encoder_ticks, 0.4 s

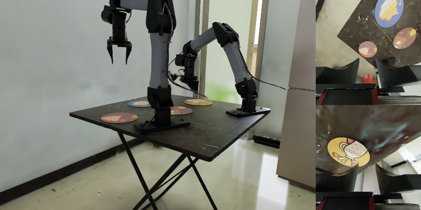R joints 12 118 93 -65 -2 -52, 363 -177 55, -2 3 -100, 89 -45 -3, 56. L joints 18 89 99 -85 9 34, 269 310 241, 29 -7 -95, -29 -96 -2, 56. Camera -736 627 289, 87 -44 -23, -45 -89 1
2183,3394,3101,1307,2028,1460,56,2253,3058,3173,1080,2148,2434,56

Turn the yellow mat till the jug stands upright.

2195,3410,3098,1315,2048,1421,56,2171,3029,3299,1047,2108,2162,56
